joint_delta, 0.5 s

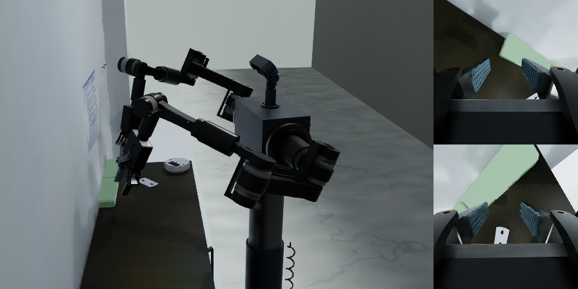R joints 25 74 -57 101 97 92, 568 -169 71, 21 6 -98, -74 -64 -20, 57. L joints -24 70 -60 76 -81 120, 622 106 78, 35 -29 -89, 22 -90 38, 57. Torso joints 324. Base. Head 0 40. Camera 744 1686 793, -26 -90 -34, -96 28 0

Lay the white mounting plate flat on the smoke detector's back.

R483735737524574567502 L500500500500500500502 B500500500 E500500
